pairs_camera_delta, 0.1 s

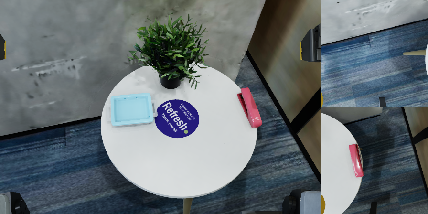R 344 -108 569, -3 7 100, 100 1 3, 93. L -365 -107 547, -3 5 100, 100 -1 3, 93. Camera 718, 1 -54 -84

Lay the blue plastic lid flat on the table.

R: position x=-5 y=+3 z=+11 rotation rx=-1.2 ry=-0.2 rz=-0.7 grip=-40 | L: position x=+7 y=+0 z=+5 rotation rx=+0.1 ry=+1.2 rz=+1.9 grip=-40
